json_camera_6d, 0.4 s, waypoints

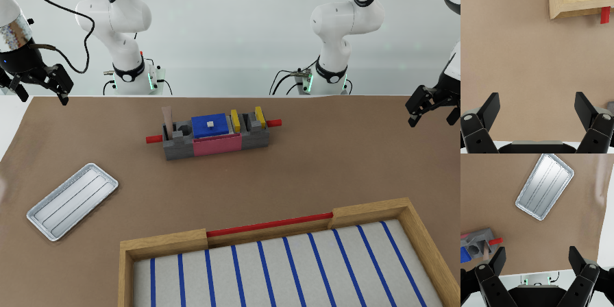R -417 -119 728, -6 56 83, -100 -9 -1, 88. L 453 -68 729, -1 62 78, -100 4 -4, 88. Camera 860, 0 -60 -80
{"right": {"position": [-0.417, -0.119, 0.728], "rotation": [-0.072, 0.825, -0.560, -0.996, -0.091, -0.006], "gripper": 0.088}, "left": {"position": [0.453, -0.068, 0.729], "rotation": [0.061, 0.782, -0.621, -0.998, 0.042, -0.045], "gripper": 0.088}}

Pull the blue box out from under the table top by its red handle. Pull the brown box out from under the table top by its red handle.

{"right": {"position": [-0.352, -0.062, 0.746], "rotation": [-0.022, 0.774, -0.633, -0.999, -0.043, -0.017], "gripper": 0.088}, "left": {"position": [0.400, -0.018, 0.760], "rotation": [0.085, 0.715, -0.694, -0.996, 0.065, -0.056], "gripper": 0.088}}
